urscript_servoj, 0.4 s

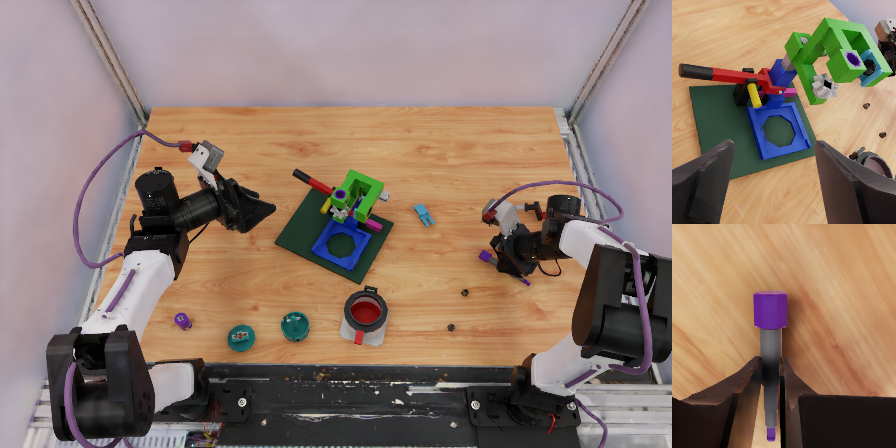R joints -13 90 46 -30 -30 -62, 290 -313 26, 34 44 -83, 80 -60 0, 15. L joints 4 69 39 12 55 -8, 326 183 219, 60 -78 -17, -68 -62 39, 60. Camera -172 22 954, 52 2 -86, 1 -100 -2
servoj([-0.2351, 1.5791, 0.7949, -0.5203, -0.5278, -1.0901]) # right
rq_move(213) # right
servoj([0.0650, 1.2038, 0.6816, 0.2095, 0.9528, -0.1455]) # left
rq_move(80) # left

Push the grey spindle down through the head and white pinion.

servoj([-0.1257, 1.3868, 0.9302, -0.5144, -0.6262, -0.8209]) # right
rq_move(255) # right
servoj([-0.2486, 1.1241, 0.7723, 0.3539, 0.6709, -0.3131]) # left
rq_move(79) # left
